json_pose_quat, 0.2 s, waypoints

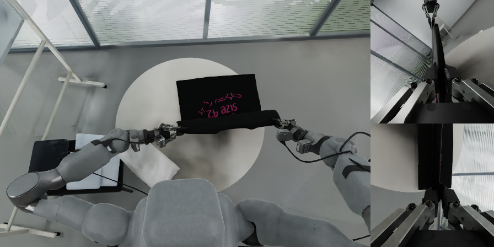R 392 -403 198, 69 33 -65, 68 3 73, 10. L 375 -23 186, 17 -98 -13, -69 -3 -72, 9. Camera 49 -16 1133, 35 0 -94, -5 -100 -2
{"right": {"position": [0.392, -0.403, 0.198], "rotation": [0.172, 0.584, 0.695, 0.382], "gripper": 0.010}, "left": {"position": [0.375, -0.023, 0.186], "rotation": [0.189, 0.335, -0.671, 0.634], "gripper": 0.009}}

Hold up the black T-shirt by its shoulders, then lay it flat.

{"right": {"position": [0.443, -0.351, 0.286], "rotation": [0.138, 0.605, 0.704, 0.347], "gripper": 0.000}, "left": {"position": [0.426, 0.029, 0.273], "rotation": [0.220, 0.363, -0.661, 0.619], "gripper": 0.000}}
